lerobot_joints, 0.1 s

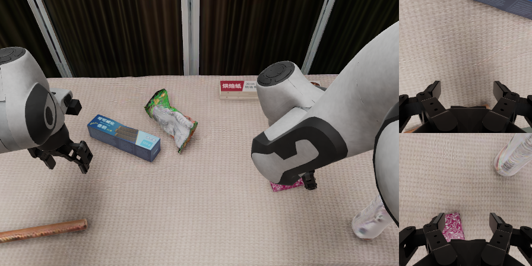R joints 31 8 -23 -146 -31 140 76, 413 -257 88, -9 -40 -91, -99 -2 11, 67. L joints 5 5 5 -147 -4 147 -22, 419 319 89, -9 -5 -99, -16 -98 6, 78. Camera 7 0 821, 58 0 -82, 1 -100 0
{"right_j1.pos": 31.0, "right_j2.pos": 7.5, "right_j3.pos": -23.4, "right_j4.pos": -145.9, "right_j5.pos": -30.9, "right_j6.pos": 139.8, "right_j7.pos": 76.3, "right_grip.pos": 79, "left_j1.pos": 4.8, "left_j2.pos": 5.4, "left_j3.pos": 5.0, "left_j4.pos": -147.0, "left_j5.pos": -4.0, "left_j6.pos": 146.7, "left_j7.pos": -22.4, "left_grip.pos": 92}

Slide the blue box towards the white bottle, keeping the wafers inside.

{"right_j1.pos": 24.8, "right_j2.pos": 9.6, "right_j3.pos": -20.2, "right_j4.pos": -148.0, "right_j5.pos": -15.2, "right_j6.pos": 153.6, "right_j7.pos": 55.0, "right_grip.pos": 79, "left_j1.pos": 4.2, "left_j2.pos": 8.6, "left_j3.pos": 2.5, "left_j4.pos": -141.4, "left_j5.pos": -2.9, "left_j6.pos": 143.2, "left_j7.pos": -6.9, "left_grip.pos": 92}
